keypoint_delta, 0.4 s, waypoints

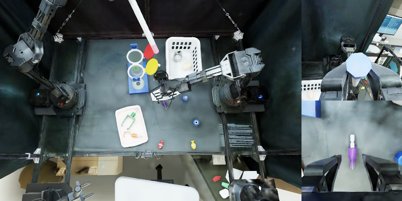R 72 976 303, -3 100 6, 96 2 26, 41. L -53 415 459, 96 3 -29, -27 -33 -91, 14. Camera 1021, 0 96 29, 100 0 0

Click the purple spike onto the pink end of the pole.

R500533499499500499508499502 L500500500504505512496495487
